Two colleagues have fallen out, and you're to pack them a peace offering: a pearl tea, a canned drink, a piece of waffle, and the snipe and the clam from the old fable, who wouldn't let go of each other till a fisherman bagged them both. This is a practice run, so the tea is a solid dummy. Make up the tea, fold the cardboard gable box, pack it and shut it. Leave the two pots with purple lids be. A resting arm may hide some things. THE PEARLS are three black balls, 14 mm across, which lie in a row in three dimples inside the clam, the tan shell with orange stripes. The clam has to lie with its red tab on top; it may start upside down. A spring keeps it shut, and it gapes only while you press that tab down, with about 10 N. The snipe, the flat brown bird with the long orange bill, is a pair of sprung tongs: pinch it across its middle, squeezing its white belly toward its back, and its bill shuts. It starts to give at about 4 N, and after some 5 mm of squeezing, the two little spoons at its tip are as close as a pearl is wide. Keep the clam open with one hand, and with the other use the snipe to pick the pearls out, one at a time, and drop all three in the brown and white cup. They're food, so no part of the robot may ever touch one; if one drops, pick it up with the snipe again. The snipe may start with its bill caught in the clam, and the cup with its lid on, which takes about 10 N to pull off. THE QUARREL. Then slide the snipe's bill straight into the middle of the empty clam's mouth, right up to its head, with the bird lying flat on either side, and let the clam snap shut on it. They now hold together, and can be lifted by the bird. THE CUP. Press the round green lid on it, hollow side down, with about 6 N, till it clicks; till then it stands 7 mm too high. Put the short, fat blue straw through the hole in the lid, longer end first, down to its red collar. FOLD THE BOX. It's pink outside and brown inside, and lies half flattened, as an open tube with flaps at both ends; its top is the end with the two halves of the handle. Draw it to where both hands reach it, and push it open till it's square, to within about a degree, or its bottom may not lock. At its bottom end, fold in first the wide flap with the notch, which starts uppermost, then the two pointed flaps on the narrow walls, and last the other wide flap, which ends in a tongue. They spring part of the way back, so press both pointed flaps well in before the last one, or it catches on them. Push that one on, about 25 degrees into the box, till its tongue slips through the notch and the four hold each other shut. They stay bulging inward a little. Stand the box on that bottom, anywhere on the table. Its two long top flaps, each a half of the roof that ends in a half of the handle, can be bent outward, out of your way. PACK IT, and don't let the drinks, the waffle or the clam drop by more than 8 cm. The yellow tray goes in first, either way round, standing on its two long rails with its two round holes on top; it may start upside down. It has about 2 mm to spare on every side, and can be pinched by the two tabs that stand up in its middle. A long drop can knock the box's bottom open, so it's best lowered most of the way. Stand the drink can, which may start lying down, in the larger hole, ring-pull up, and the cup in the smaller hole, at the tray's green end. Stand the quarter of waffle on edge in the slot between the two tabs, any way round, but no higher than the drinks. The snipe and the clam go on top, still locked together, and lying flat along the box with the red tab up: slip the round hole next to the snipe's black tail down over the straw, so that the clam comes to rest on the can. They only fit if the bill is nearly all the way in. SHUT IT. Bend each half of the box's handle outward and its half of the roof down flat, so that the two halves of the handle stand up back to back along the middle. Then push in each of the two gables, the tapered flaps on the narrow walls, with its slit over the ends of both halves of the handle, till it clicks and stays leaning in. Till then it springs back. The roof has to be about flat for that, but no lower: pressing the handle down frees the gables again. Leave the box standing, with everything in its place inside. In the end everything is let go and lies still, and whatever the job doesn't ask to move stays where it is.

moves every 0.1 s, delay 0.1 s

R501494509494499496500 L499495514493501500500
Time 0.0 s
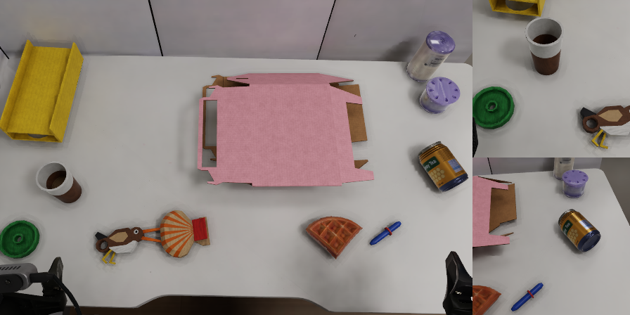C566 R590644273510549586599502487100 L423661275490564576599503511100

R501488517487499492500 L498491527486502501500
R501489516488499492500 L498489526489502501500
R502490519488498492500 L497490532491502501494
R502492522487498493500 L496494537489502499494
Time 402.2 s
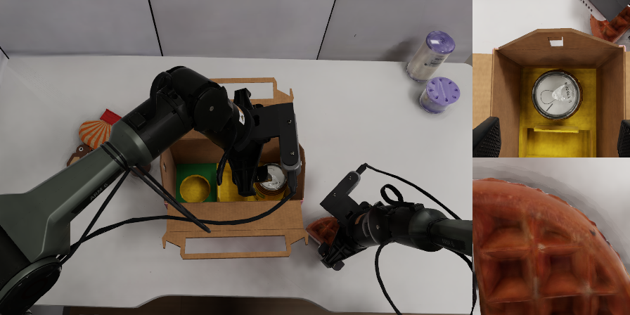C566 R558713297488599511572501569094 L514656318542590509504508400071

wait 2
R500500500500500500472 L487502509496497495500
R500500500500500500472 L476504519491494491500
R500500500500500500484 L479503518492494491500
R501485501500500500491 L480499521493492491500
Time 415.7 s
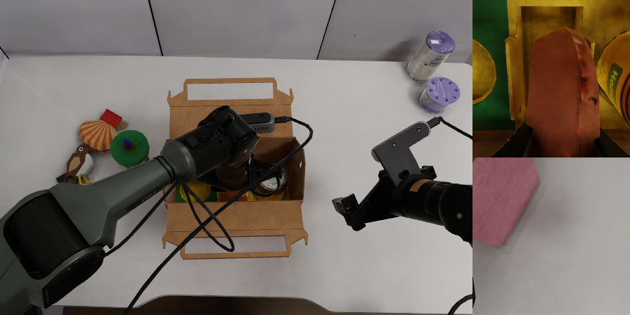C566 R558668307471587540587507549096 L503686315502600500600498502028

R517505505505513497500 L496507502499500503490
R516505505505513498500 L496507503
R514504504504510498500 L496505502
R512503504504509498500 L496502503
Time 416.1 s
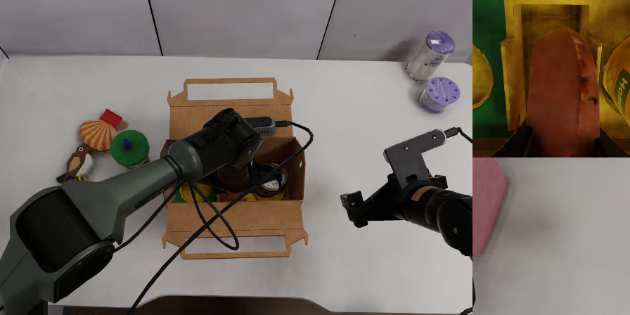C566 R562669308479586546594504535096 L503689315500600498600500502028

R511502504505508499500 L497499503
R511502504506509499500 L497499503
R512502504506509499500 L497499503
R511502504505508499500 L497498503
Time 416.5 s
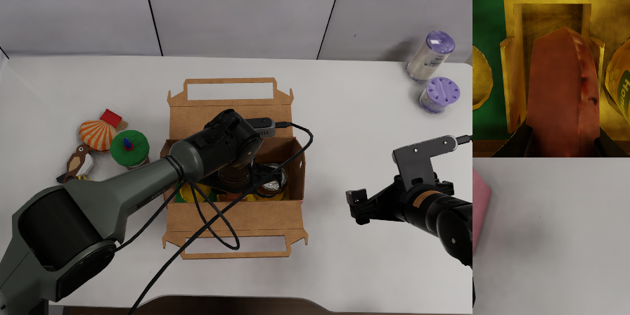C566 R565670308484585551597503525096 L503690314500600498600500502028

R507501504504505499500 L497498503
R504501503503501499500 L497498503
R502500502503499498500 L497498503
R502501502502499498500 L497498503
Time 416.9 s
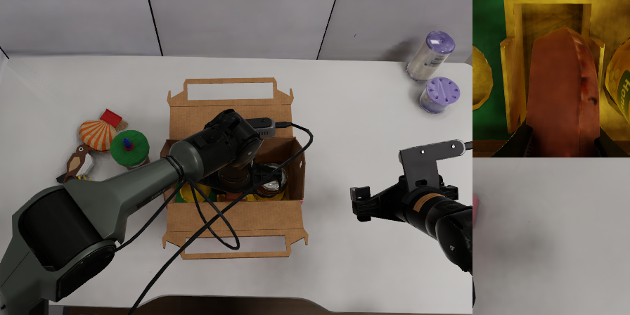C566 R567670309487583554598503518096 L503690314500600498600501502028

R502501501 L497499503
R502501501 L497499502
R502501501 L498499501
R502501501502498498500
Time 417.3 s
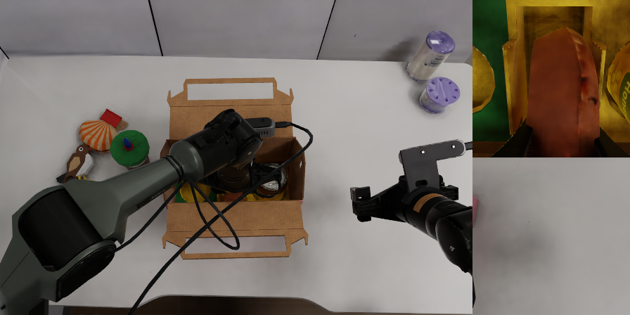C566 R567670309487583554598503518096 L502690315499600499600501501028

R502501501502498498500
R502501501
hold
hold
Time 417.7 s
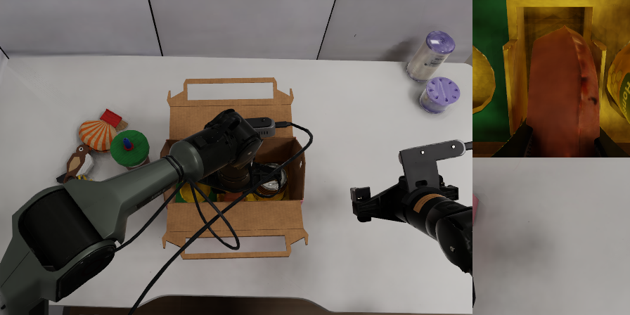C566 R567670309487583554598503519096 L502690315499600499600501501028

hold
hold
hold
hold
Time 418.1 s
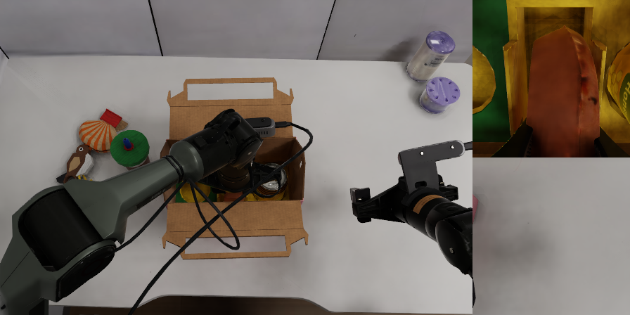C566 R567671309487583555598502520096 L502690315499600499600501501028

hold
hold
L500499500500499500520
L500499500500500500520
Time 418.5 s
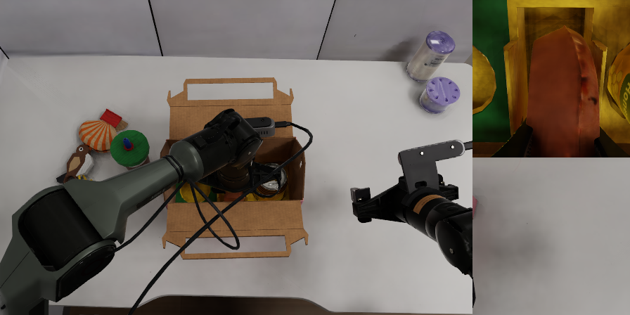C566 R567671309487583555598501520096 L502690315499600499600501501030

L499481499503500497513
L498463498506500494500
L497448497508500491500
L495444495509500490500
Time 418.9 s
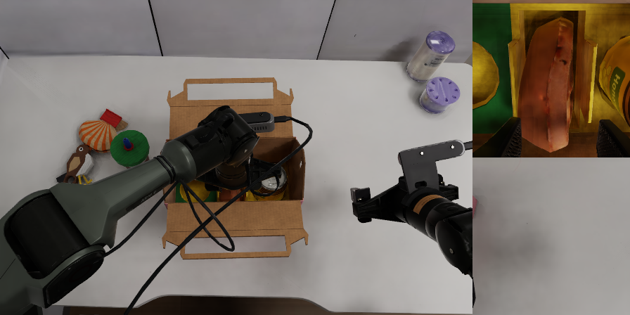C566 R567671309487583555598501520096 L502683315503600503600496502045

L494446493509500490500
L493447492509500490500
L491447497510499489508
L489446501511499489508
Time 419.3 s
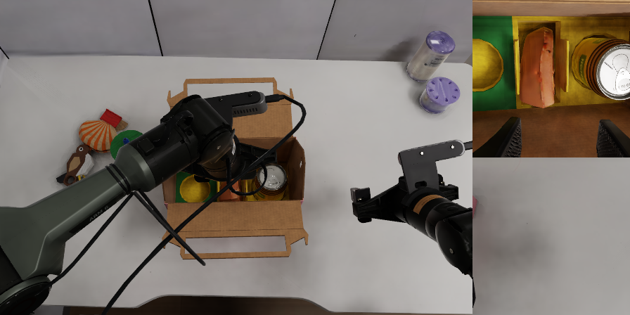C566 R567671309487583555598501520096 L501664315516598515599484501047

L482461511510498493518
L474475520508497497514
L472486524506497500507
L470497525504497502507
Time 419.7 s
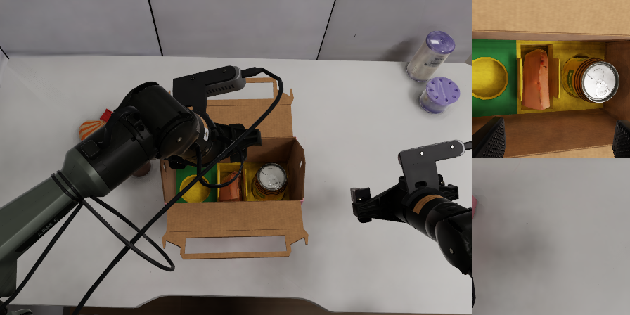C566 R567671309487583555598501520096 L495651319523594525597476503065

L468504525502497503507
L466508525501497504500
L465512523500498505506
L465515521499498506505
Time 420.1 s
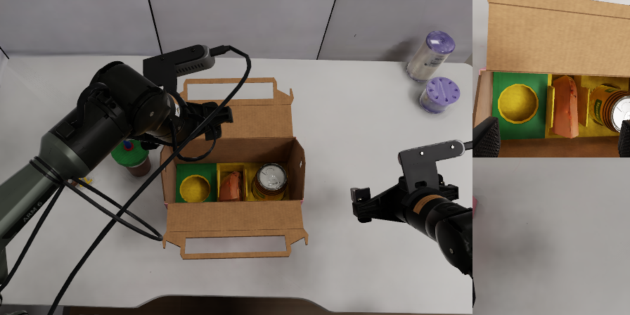C566 R567671309487583555598501520096 L484651327518594528597479508073

L466518520498498506500
L465522518496498506506
L463525516495498507506
L463525515495498507500
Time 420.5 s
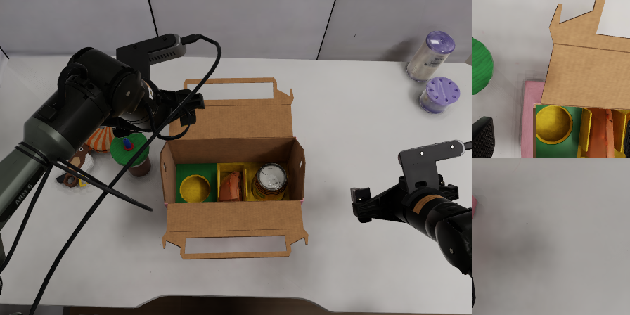C566 R567671309487583555598501520096 L472655334512596527598484512080

L464527512494498506507
L464529509493498506506
L467530507492498506500
L477524504494499505500
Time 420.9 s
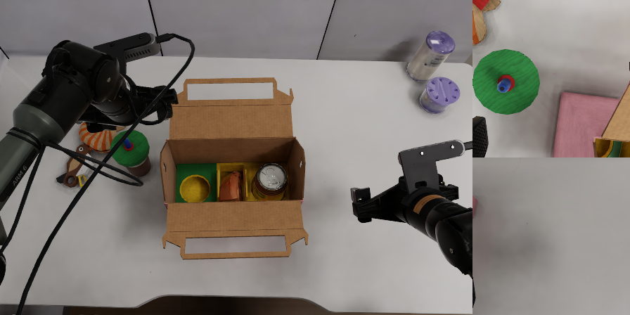C566 R567671309487583555598501520096 L460662338505597522598491517087

L484523501494500504508
L488523497493501503508
L490524496493501503505
L491522496493501502500
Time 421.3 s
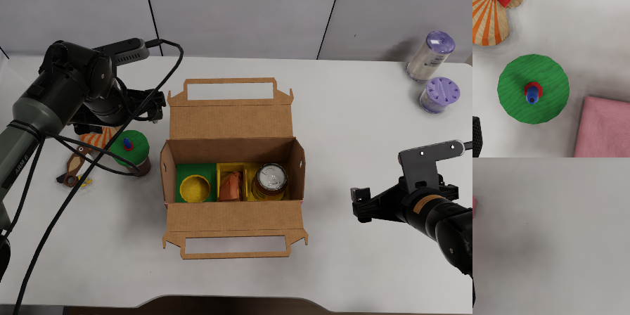C566 R567671309487583555598501520096 L454667339501599517598496519094

L494520496494501502500
L495517497495501502500
L496515497495501501500
L496515497495501501500
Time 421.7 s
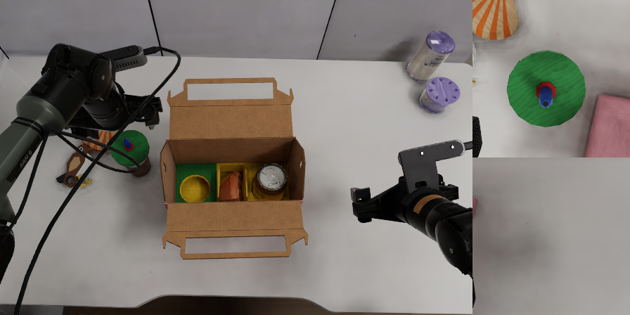C566 R567671309487583555598501520096 L452671338499599513598499520095

L495515497495501501500
L496515496495501502500
L498512496496501501500
L499509496496501501500
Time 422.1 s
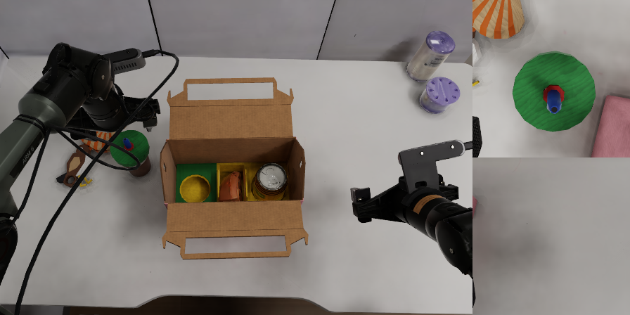C566 R567671309487583555598501520096 L450674338498599510598500520095

L499507496497501501500
L500507497
L500506497
L500506497
L500506497
L500506497
L500506497
L500506497
L500506497
L500504498
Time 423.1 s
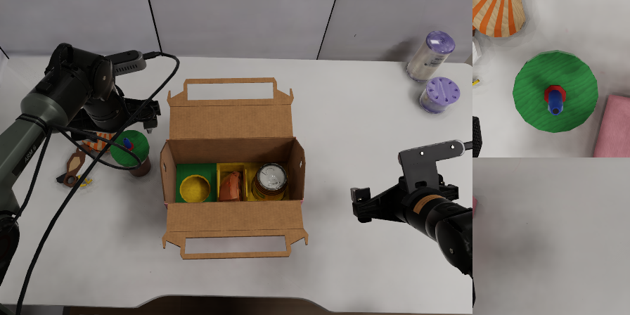C566 R567671309487583555598501520096 L450675338497600509598501520095

L500503499
hold
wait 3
L500513500
L500524501
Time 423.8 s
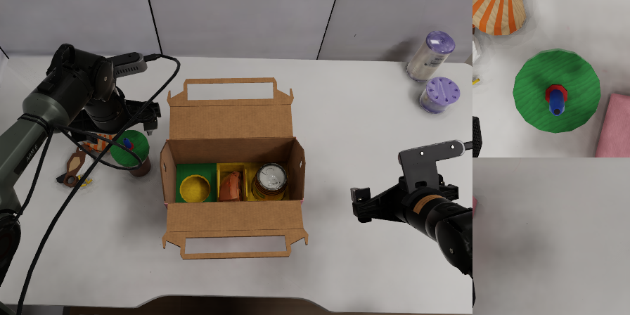C566 R567671309487583555598501520096 L450676338497600508598501519095

L500526501
L500524504501500499495
L500519505502500499495
L500516506
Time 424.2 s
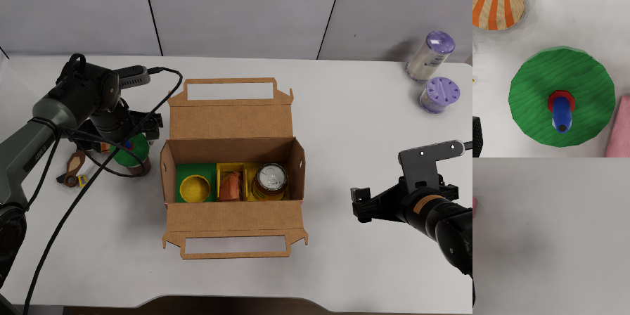C566 R567671309487583555598501520096 L449684336496600505598503519092

L501514505
L501511505
L501508505
L500507504
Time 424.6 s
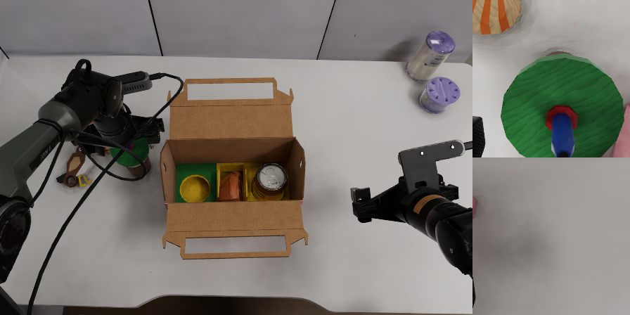C566 R567671309487583555598501520096 L449689337497600505598502518091

L500507504
L500508504
L500508504
L500505504
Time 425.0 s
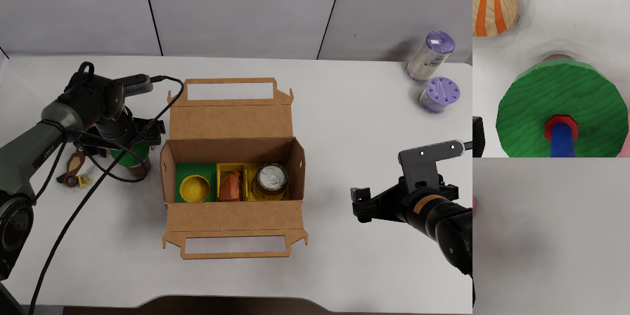C566 R567671309487583555598501520096 L449691337497600505598502518091

L500502504
L500500504
L500500504
L500500504
L500500503
L500500503
L500500503
L500499504
L500499504
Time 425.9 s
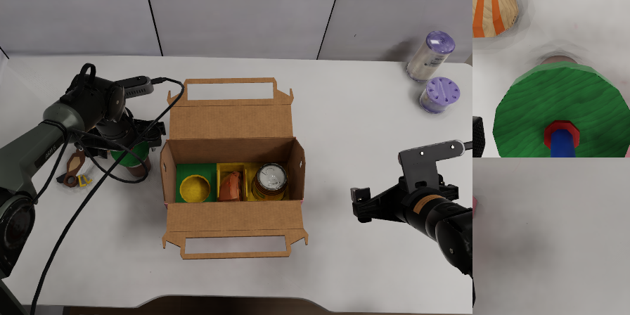C566 R567671309487583555598501520096 L449693337497600505598502518091

L500499503
L500499503
L500499503
L500499502
hold
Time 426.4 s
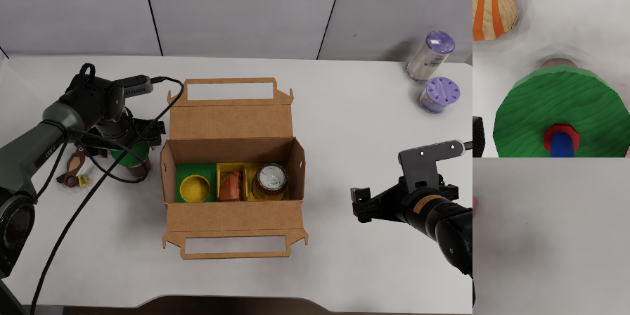C566 R567671309487583555598501520096 L449693338497600506598502519091

hold
hold
L500500500500500500476
L501500500500500500476
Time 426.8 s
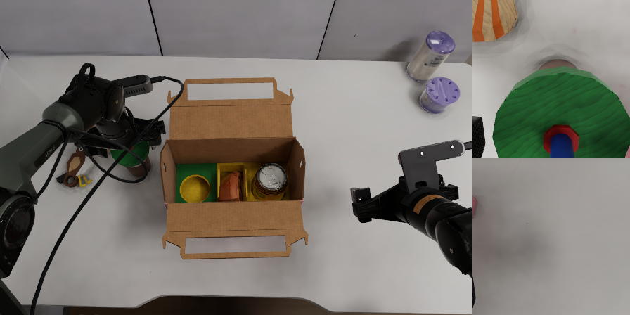C566 R567671309487583555598501520096 L449693338497600506598502519091

L502483500501501499487
L504466500503503499490
L510448500508508498490
L516436500513514497490
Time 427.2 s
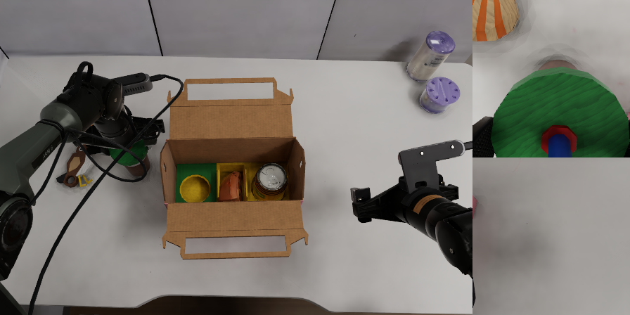C566 R567671309487583555598501520096 L449691338497600507598502518077

L520432498516518497490
L523432495517520497490
L522433491516519497490
L521434488517519497490
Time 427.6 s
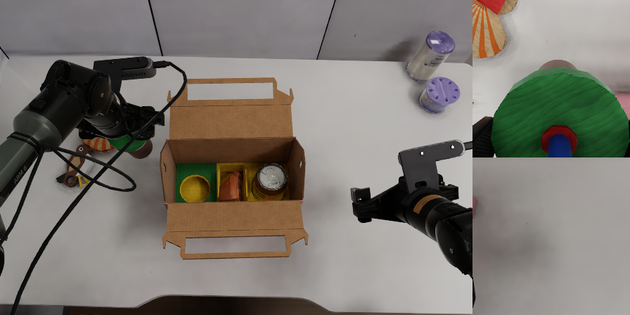C566 R567671309487583555598501520096 L453670337502597522600498499077

L520435484517519497490
L519437481517520497490
L518441478516520498490
L517445476516520499490
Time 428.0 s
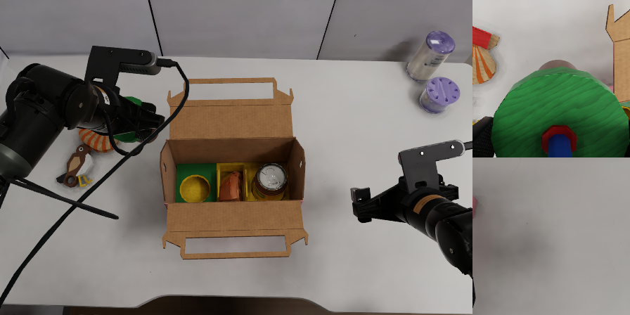C566 R567671309487583555598501520096 L458652333510592538598498478077

L518450475515521500490
L518454475514522500490
L519462476512523501490
L520467477511523502490
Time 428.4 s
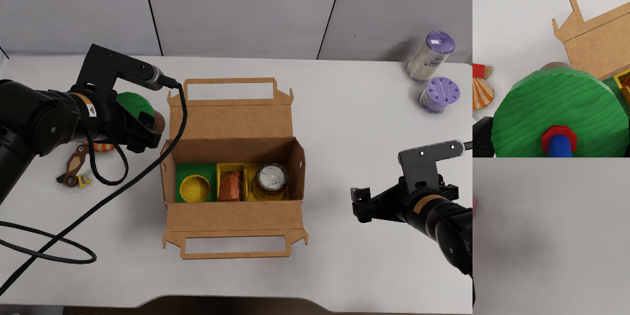C566 R567671309487583555598501520096 L462640327518587547592503460077

L521474479509524504490
L522479480508524505490
L523487482505524506490
L524493484504523506490
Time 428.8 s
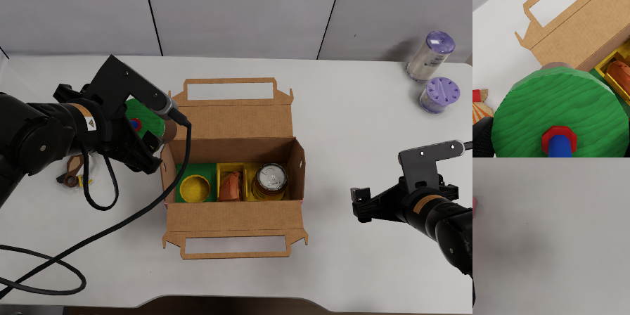C566 R567671309487583555598501520096 L468634320525584548576513436077

L525499486502523507490
L525504487501523508490
L525508488500523508490
L523508489500522507490
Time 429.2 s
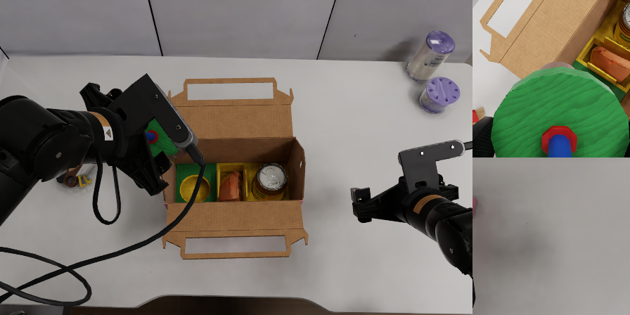C566 R567671309487583555598501520096 L474636316528586542556521420077

L519504491500517504490
L515504493499512503490
L513504495499508502490
L511504497498506501490
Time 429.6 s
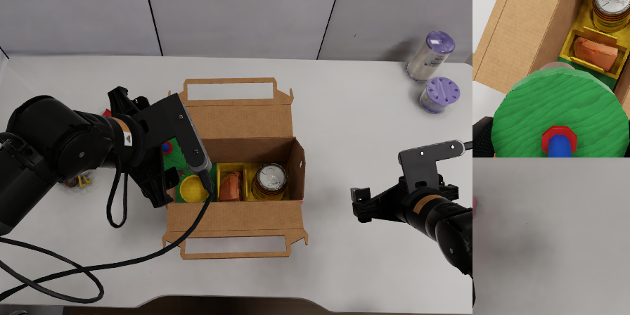C566 R567671309487583555598501520096 L478640314529589536540524411077

L510503498498505501490
L509503498498504501490
L509502497498504500490
L509502497499504500490
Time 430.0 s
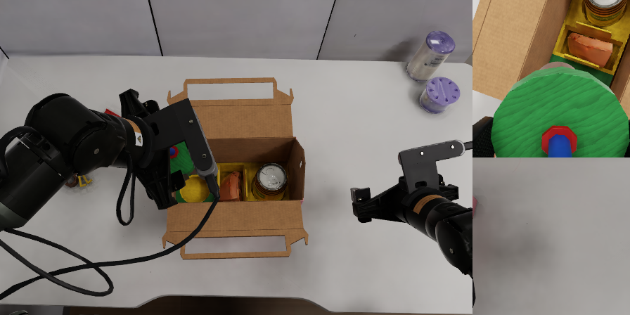C566 R567671309487583555598501520096 L479643314527590533536522409077

L508500497499504500490
L507498497499503499490
L506497498
L506496497
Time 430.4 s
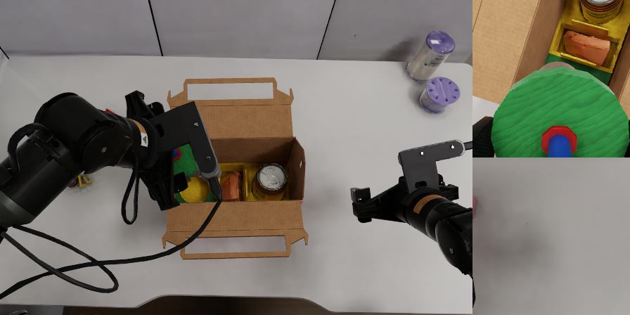C566 R567671309487583555598501520096 L480645313526591531533522408077

L506495497
L505495498
L505495498
L505495498
L505495498
L505495498
L505495498
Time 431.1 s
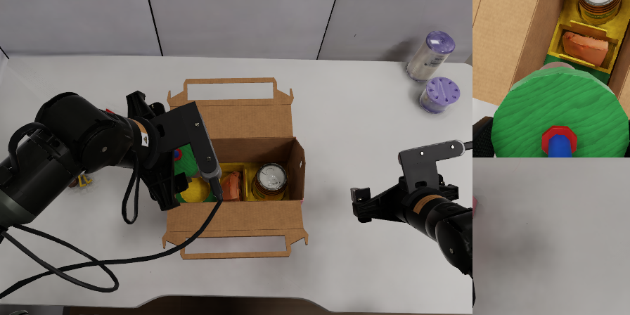C566 R567671309487583555598501520096 L480645313527591531533522408077

L503497498
L502498499
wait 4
L503512502497500502490
L504525504494500505490
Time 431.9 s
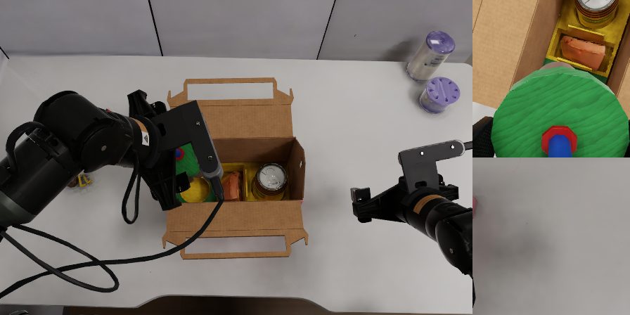C566 R567671309487583555598501520096 L481644313528591531533521408077

L504535506491500507490
L503539507490500508490
L500539507490500508490
L497538508491500507490
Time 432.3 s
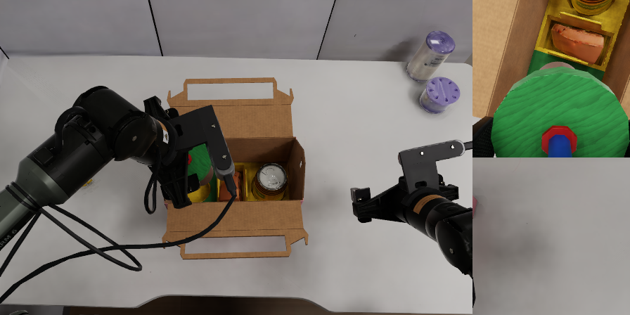C566 R567671309487583555598501520096 L483654315521595522531514406077

L496536508491500507490
L495533508491499507490
L496523506494499505490
L496518505494499504490
